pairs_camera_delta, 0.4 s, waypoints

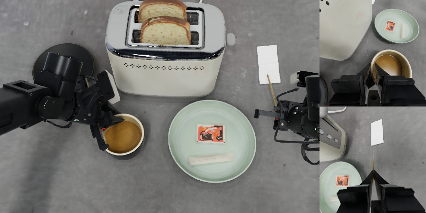R 261 18 707, -11 -10 99, 98 15 13, 1. L -93 25 717, 59 18 79, 34 83 -44, 10. Camera 703, -1 -45 -89

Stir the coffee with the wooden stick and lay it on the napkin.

R: position x=+24 y=-4 z=+25 rotation rx=+8.0 ry=+4.1 rz=-9.6 grip=-1 | L: position x=+0 y=+0 z=+0 grip=-10
